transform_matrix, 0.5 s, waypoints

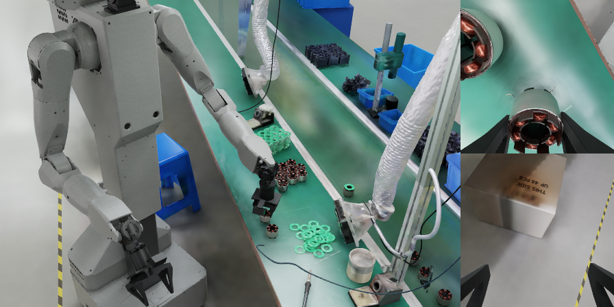R 603 -291 156, 80 -9 -59, 3 -98 18, 89. L 475 300 43, -2 0 -100, -90 -44 2, 44. Base. Camera 1448 -779 1317, -61 56 -56, 68 74 0
right matrix: 0.598 0.026 0.801 0.603 0.162 -0.983 -0.089 -0.291 0.785 0.183 -0.592 0.156; gripper: 0.089
left matrix: 0.441 -0.897 -0.018 0.475 -0.898 -0.441 -0.001 0.300 -0.007 0.016 -1.000 0.043; gripper: 0.044
base: 0.000 0.000 0.000

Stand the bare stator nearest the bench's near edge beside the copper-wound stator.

right matrix: 0.599 0.026 0.800 0.603 0.162 -0.983 -0.089 -0.291 0.784 0.183 -0.593 0.156
left matrix: 0.443 -0.896 -0.009 0.478 -0.896 -0.443 0.005 0.303 -0.008 0.006 -1.000 0.035; gripper: 0.032
